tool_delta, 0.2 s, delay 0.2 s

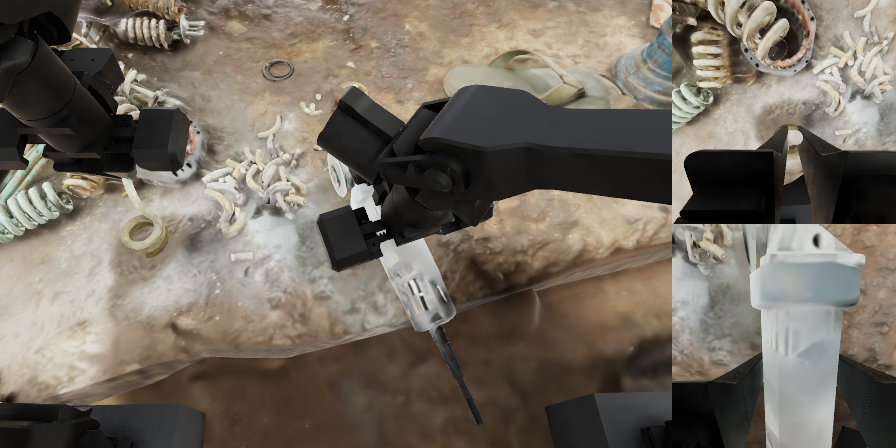R 70 480 249, -7 97 24, 94 -2 34, 54. L -240 407 290, 2 99 15, 100 -2 -3, 6. Camera 539, 0 88 48, 100 0 0

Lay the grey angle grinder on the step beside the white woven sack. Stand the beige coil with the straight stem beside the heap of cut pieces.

R495501513501500500460 L520507511500500500494
